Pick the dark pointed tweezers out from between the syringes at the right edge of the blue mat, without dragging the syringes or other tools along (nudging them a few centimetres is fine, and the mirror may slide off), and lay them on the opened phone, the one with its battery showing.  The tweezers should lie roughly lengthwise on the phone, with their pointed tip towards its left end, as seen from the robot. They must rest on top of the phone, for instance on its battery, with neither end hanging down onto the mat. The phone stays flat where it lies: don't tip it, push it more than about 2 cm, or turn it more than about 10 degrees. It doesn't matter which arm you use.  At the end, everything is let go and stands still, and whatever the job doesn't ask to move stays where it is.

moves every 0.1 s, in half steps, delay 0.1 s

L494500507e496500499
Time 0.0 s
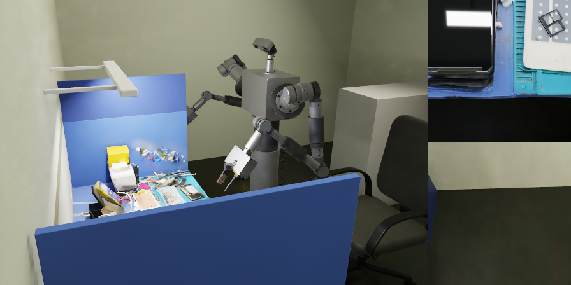C520 R432682808427562473468502595078e572656855 L505678600444581481466498594078e616673634

R498494499 L481504518504502501500e488502492
R498494499 L464506542508504502500e476506489
R498496499 L448506569512506501500e462508486
R498496499 L435506594516508502500e447510483
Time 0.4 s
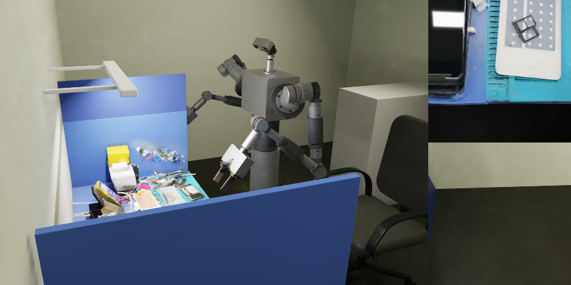C520 R432682808427563474468502595078e572656855 L500679607443581486467493594078e612674633

R499494498 L430502613516510502500e438510483
L428500634516512500500e424510481
L430498649517512498500e414506483
L439498655514512495500e405504484
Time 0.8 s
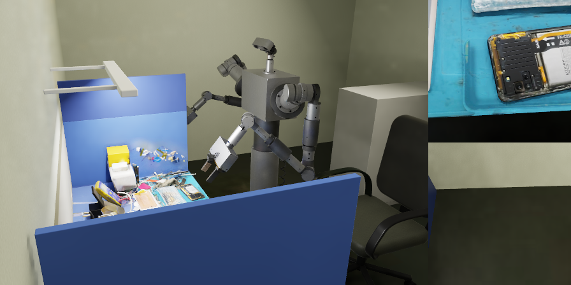C520 R432682808427563474468502595078e572656855 L486679635442582502473479594078e598676631

L450498660510512494500e402498486
L461500664506512493500e395492488
L476502655502510494500e397486490
L488508648497508495500e394478494
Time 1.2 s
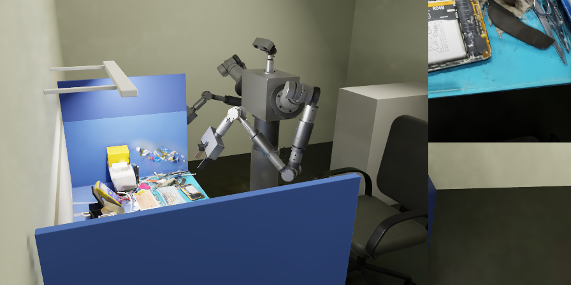C520 R432682808427563474468502595078e572656855 L477679666446584512478472593078e579676629

L497514632491504495500e392472500
L502520613486502496500e393466504
L506524593483498502500e397460507
L506526570478494504500e402456510
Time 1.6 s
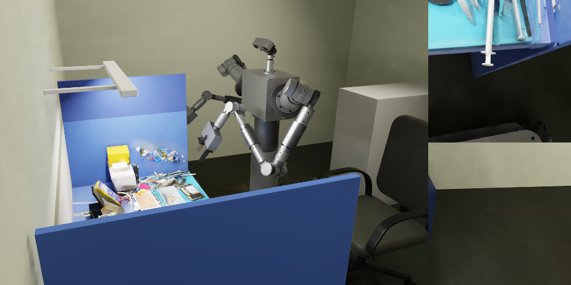C520 R432682808427563474468502595078e572656855 L478682699450586509478478595078e555669630

L501528550477492508500e409452514
L493526531478490513500e417450515
L488524513479488515500e428450513
L481520501479488517500e434450515
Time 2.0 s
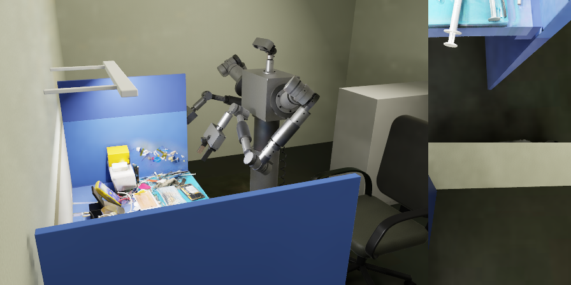C520 R432682808427563474468502595078e572656855 L479688709445583492472490595078e537660633

L475516491480488519500e444454516
L473510486482488520500e453458514
L474506482487490517500e461464512
L476502483489492516500e469468508
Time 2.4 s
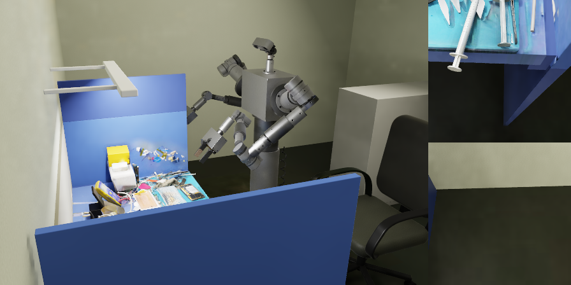C520 R432682808427563474468502595078e572656855 L476691709436573477464497593078e526651637

L479500484491494512500e478478506
L485500488494496507500e487486503
L490502491e494494498
L491502494
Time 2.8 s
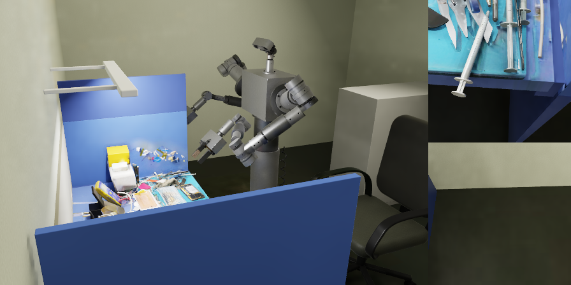C520 R432682808427563474468502595078e572656855 L473691707431567472461499592078e522647639

L493502494
L496502493
L496502493
L493502494
L495502495
hold
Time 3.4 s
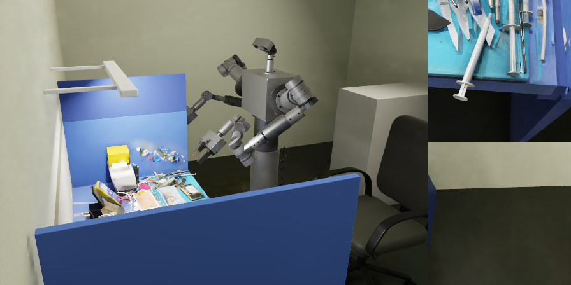C520 R432682808427563474468502595078e572656855 L473691707431567471460499592078e522647639

hold
hold
hold
L496504501500500500460
L494506500501500498460
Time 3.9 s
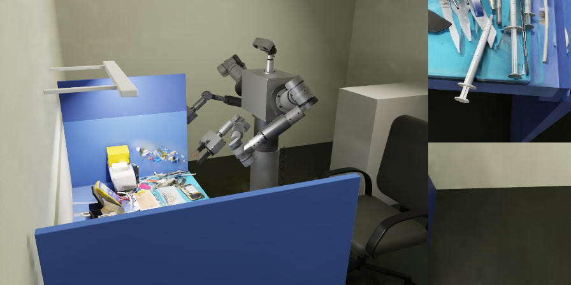C520 R432682808427563474468502595078e572656855 L472692706431567470460500592069e522647638

L487512501501500498460
L481518503500500500467
L479518502500500500481
L485514502500500500494
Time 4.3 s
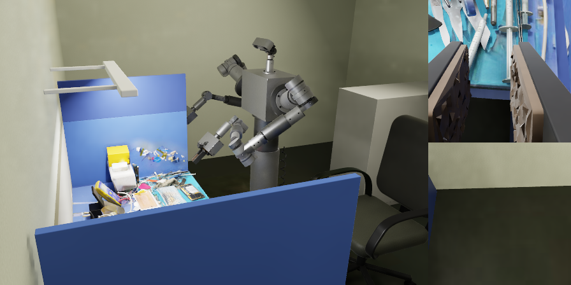C520 R432682808427563474468502595078e572656855 L469695707432567471460500592013e522646638

L485514502
L485516502
L485514500
L487512501
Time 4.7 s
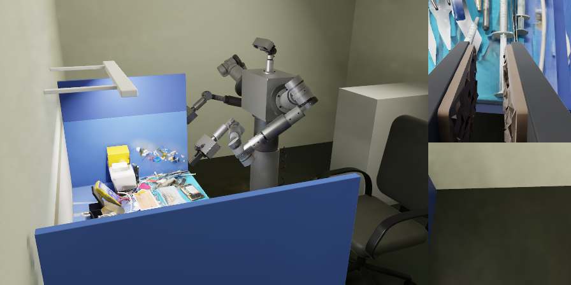C520 R432682808427563474468502595078e572656855 L466698706432567470460500591010e522646639

L487512501
L489512501
L494506500501500498500
L494506500
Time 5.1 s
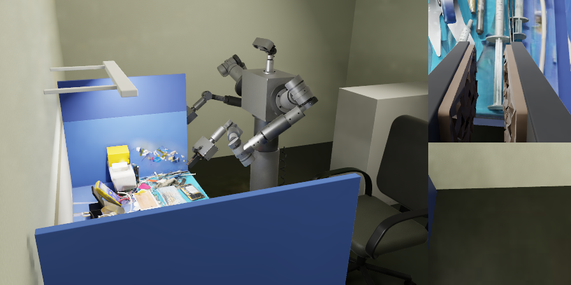C520 R432682808427563474468502595078e572656855 L463700706432567470459500591010e522646639

L491508502
L493508502
L494506500
L494506500
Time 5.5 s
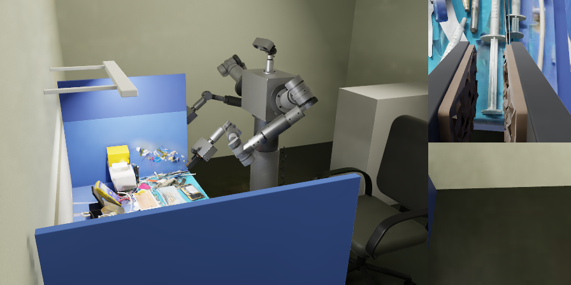C520 R432682808427563474468502595078e572656855 L462702706433567470460500591010e521646639

L494504500
L496504501
L496504501
L496504501
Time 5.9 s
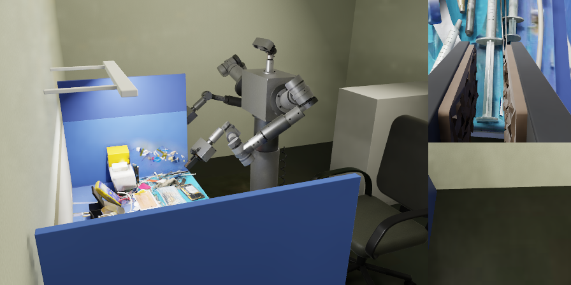C520 R432682808427563474468502595078e572656855 L460703706433568470459500591010e521646639

L496504501
L496504501
L496504499
L498504499
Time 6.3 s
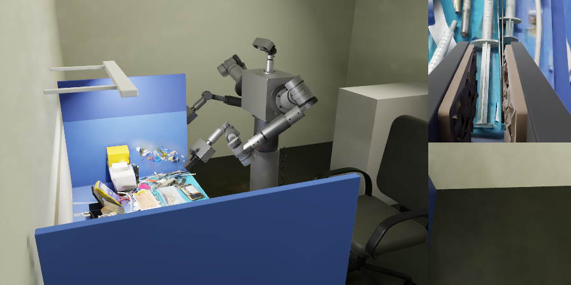C520 R432682808427563474468502595078e572656855 L460703707433568470459500591010e521646639

L498502501
L498502501
L498502501
L496504499
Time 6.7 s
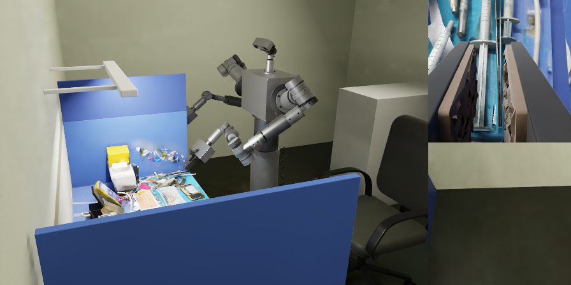C520 R432682808427563474468502595078e572656855 L459704707433568470459500591010e521646640

L496504499
L498502501
L498502501
hold
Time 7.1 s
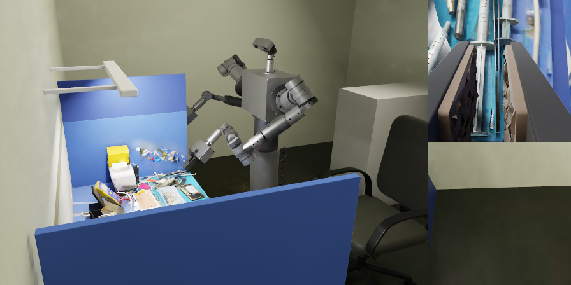C520 R432682808427563474468502595078e572656855 L458705707433568470459500591010e521646640

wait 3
L500502500
L499504502
L501504502
L501504502
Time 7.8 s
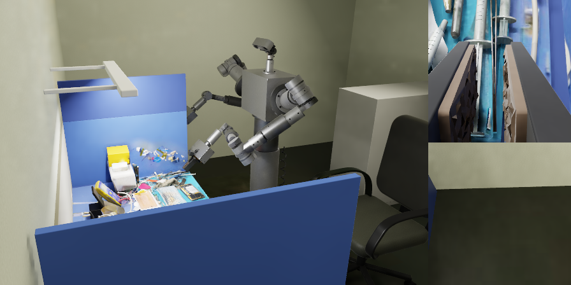C520 R432682808427563474468502595078e572656855 L458705707433568470459500591010e521646640

L499504502
L500504500
L500504500
L501506502
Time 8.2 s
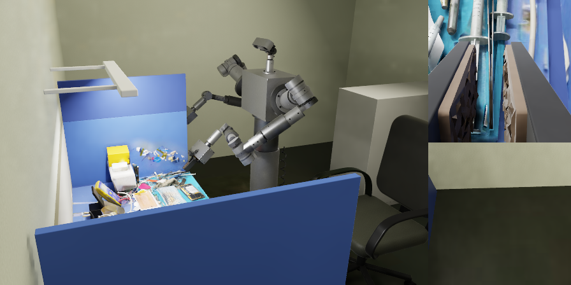C520 R432682808427563474468502595078e572656855 L458706707433568470460500592010e521646641

hold
L500504500
L499504498
L500504500
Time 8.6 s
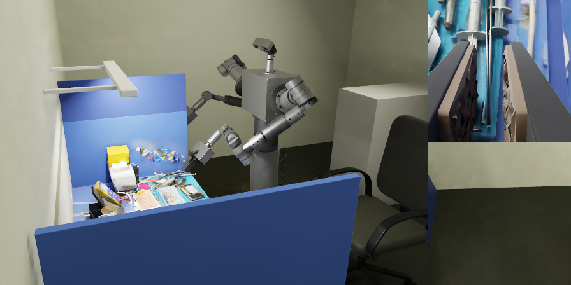C520 R432682808427563474468502595078e572656855 L458707708432567470460500592010e522646641

hold
L500502500502500499490
L500502500502500499490
hold
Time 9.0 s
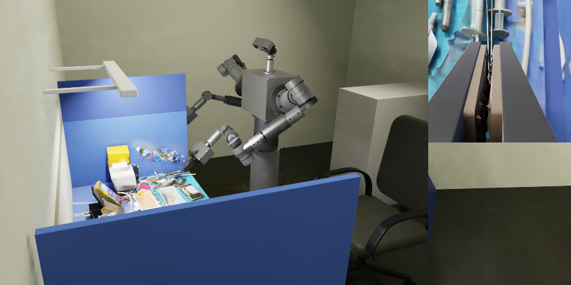C520 R432682808427563474468502595078e572656855 L458706708432567471460500592001e522646641

hold
hold
hold
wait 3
L502498501
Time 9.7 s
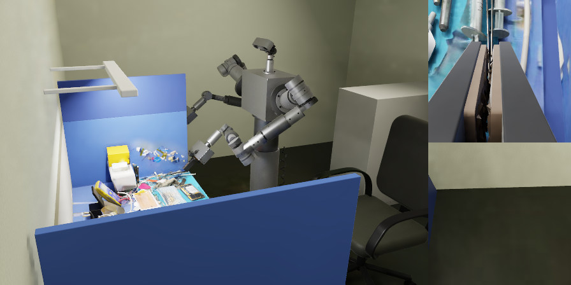C520 R432682808427563474468502595078e572656855 L458706708432568471460499592001e522646641

L502496501
L508492502505500491500
L513486506507500483500
L520488510506498487500
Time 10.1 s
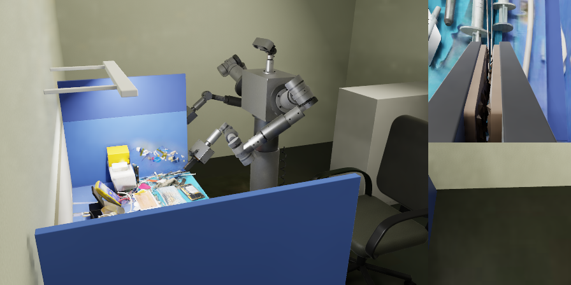C520 R432682808427563474468502595078e572656855 L459706708436571472460500592001e522646640

L522492510504498495500
L519488507
L517480505
L515476504
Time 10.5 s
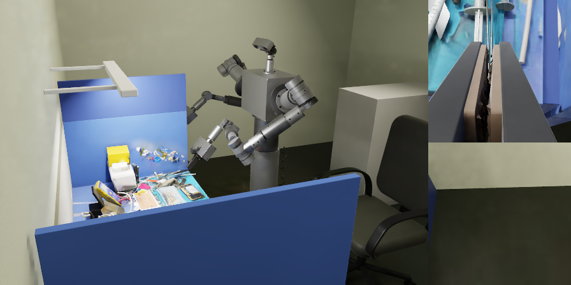C520 R432682808427563474468502595078e572656855 L463703710439574473459500591001e522646640

L510484503
L506486493
L507482483
L509480482
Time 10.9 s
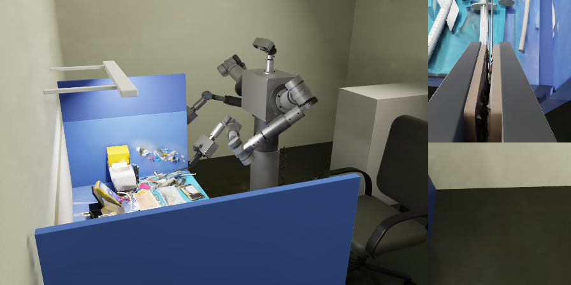C520 R432682808427563474468502595078e572656855 L466700710439575473460500592001e522646641

L509480482
L509480482
L507484483
L505484481
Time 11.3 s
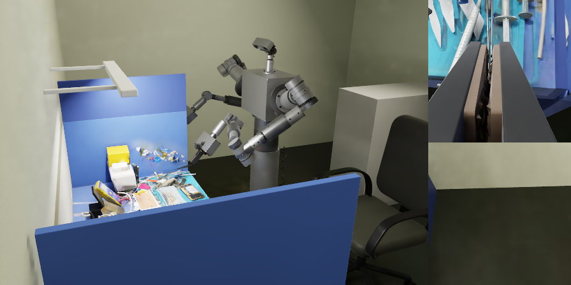C520 R432682808427563474468502595078e572656855 L468696707439575473460500592001e521646637

L506482479
L508482479
L508482479
L508482479
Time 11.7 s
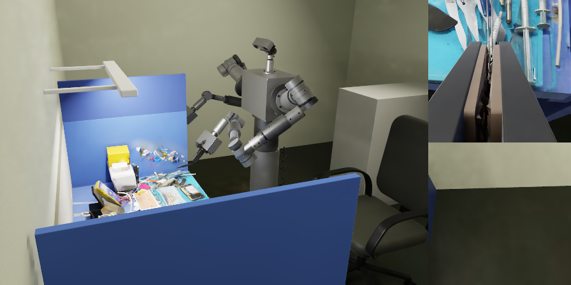C520 R432682808427563474468502595078e572656855 L470692703439575473460500592001e521646633

L506482477
L505488483
L505488483
L507484481
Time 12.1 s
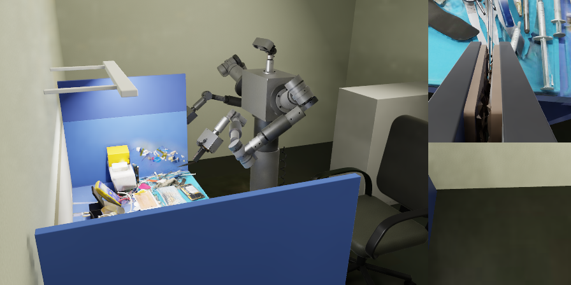C520 R432682808427563474468502595078e572656855 L472689699439575473460500592001e521645629

L507484481
L503490490
L499496498
hold
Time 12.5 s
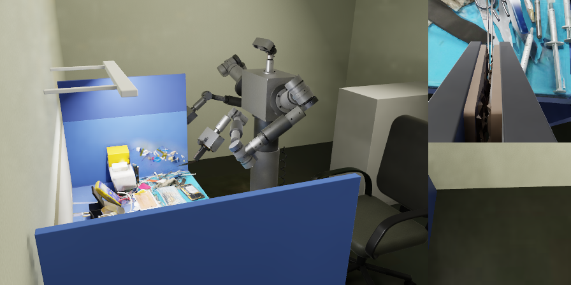C520 R432682808427563474468502595078e572656855 L473686696439575473460500591001e522645627

hold
L493498494502494501500e501500498
L475490479510478503500e501502502
L455480459518454503500e502504507
L445478437524434502500e503506513
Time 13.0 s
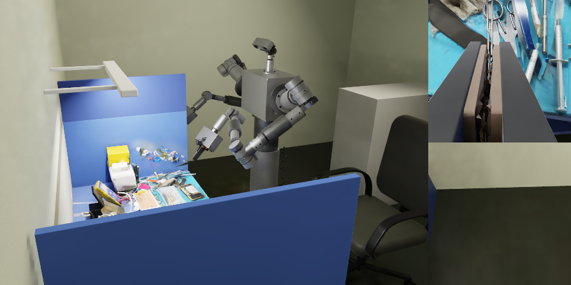C520 R432682808427563474468502595078e572656855 L469685692442575469448495585001e522645627

L447484421529420502500e504508516
L460494412530410498500e505510518
L477508411529406493500e504512522
L499520415526404488500e506514522
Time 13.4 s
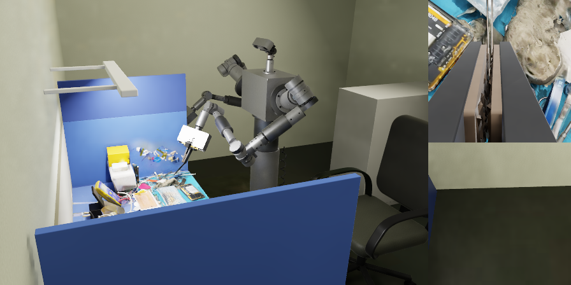C520 R432682808427563474468502595078e572656855 L460682677461582457412482545001e523647629

L518532426523410484500e506514522
L532538442518420480500e507514521
L536536458514434479500e507512519
L532528475509452484500e505508514
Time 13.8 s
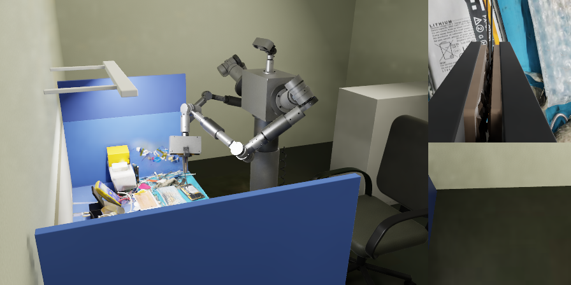C520 R432682808427563474468502595078e572656855 L462688660501591458403490477001e524650634

L522518489505472489500e504506509
L509506496501490496500e501502502
hold
hold
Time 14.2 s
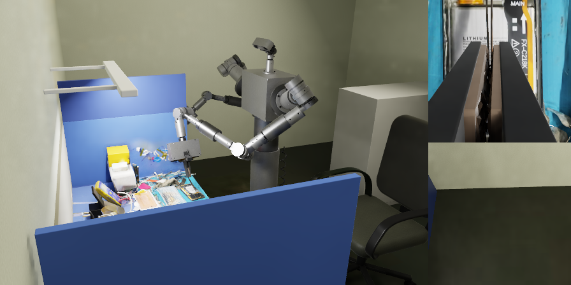C520 R432682808427563474468502595078e572656855 L467692657518592465411499454001e525651636

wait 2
L498508501
L497514503500498500500
L497518503
L496520505e511512522
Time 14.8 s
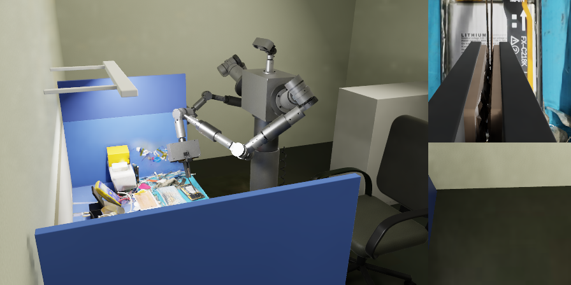C520 R432682808427563474468502595078e572656855 L467694657518592465411499454001e525651637

L498520506e513514526
L500516506
L499514504
L497514503
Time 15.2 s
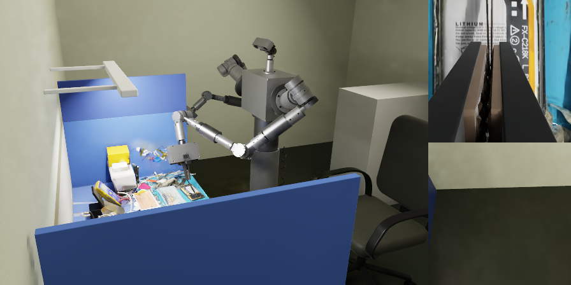C520 R432682808427563474468502595078e572656855 L466697658517592464411498454001e527653640

L499514504
L499512504e508508517
L499512504e507508519
L499508504
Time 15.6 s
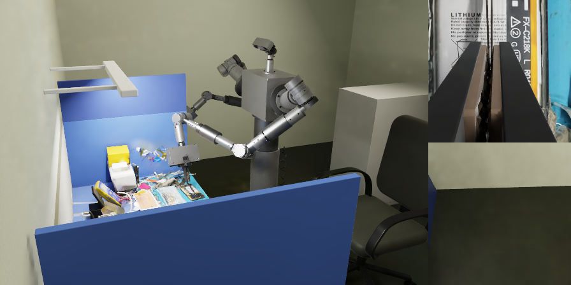C520 R432682808427563474468502595078e572656855 L465700658517592464412498453001e527654641

L499508502
L499508502
L499508502
L499508502
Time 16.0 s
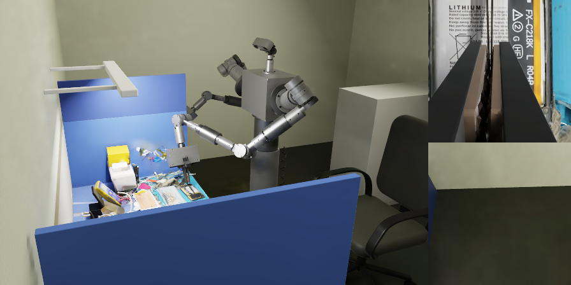C520 R432682808427563474468502595078e572656855 L465701659517592464412499453001e528654642

L499508502
L500506500
L500506500
L499506502e505504512
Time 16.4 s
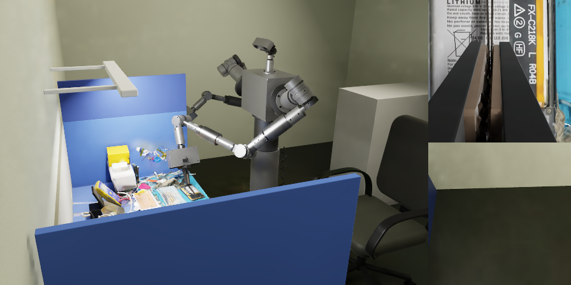C520 R432682808427563474468502595078e572656855 L465703659517592465412499453001e528654643

L498504501e505504512
L499504502
hold
L500504500
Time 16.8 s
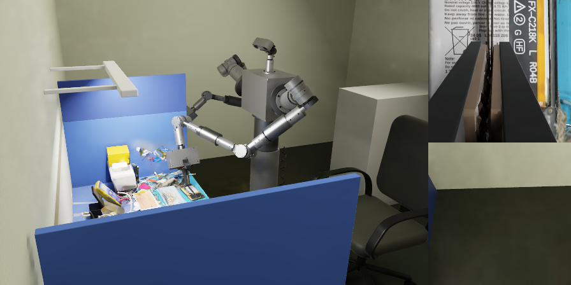C520 R432682808427563474468502595078e572656855 L465704659517592464412498453001e529655644

L499506502
L499506502
L500504500
L500504500
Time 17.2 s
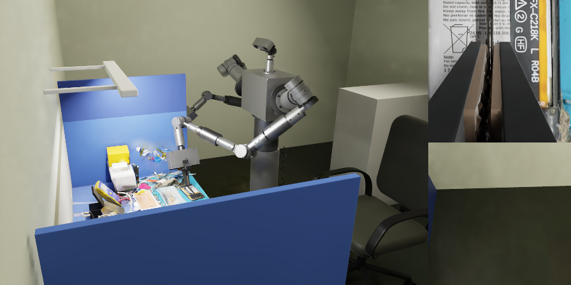C520 R432682808427563474468502595078e572656855 L465704659517592464411499454001e529655644

L499506502
L499504502
hold
hold
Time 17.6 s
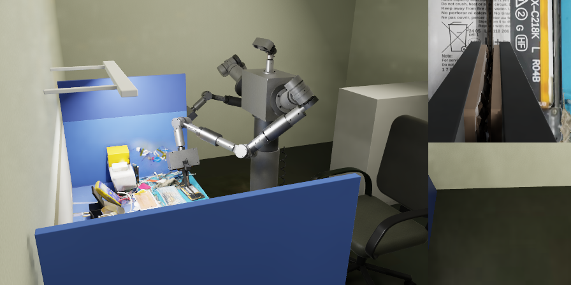C520 R432682808427563474468502595078e572656855 L465705659517592464411499453001e529655644

hold
hold
L500500500500498500540
L500500500500498500540
L498500499500500500523
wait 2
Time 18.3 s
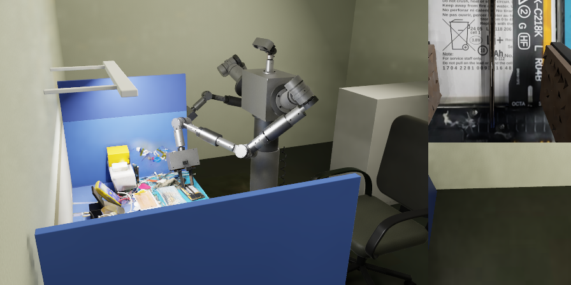C520 R432682808427563474468502595078e572656855 L465706659518592465412499453040e529655644

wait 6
L502482494e497498495
L505434483e489492487
L512386470e483486479
L519368460e478482475
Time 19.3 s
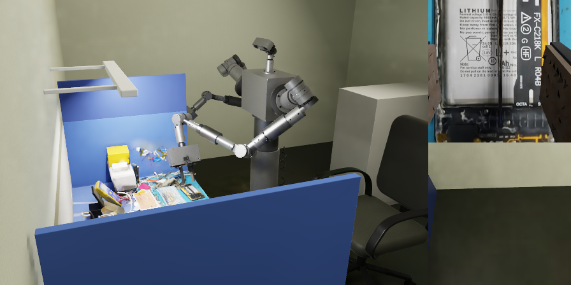C520 R432682808427563474468502595078e572656855 L466700659518592465412500453040e529655644

L524376459e480482476
L518420474e485486486
L507468489e493494494
L499492498
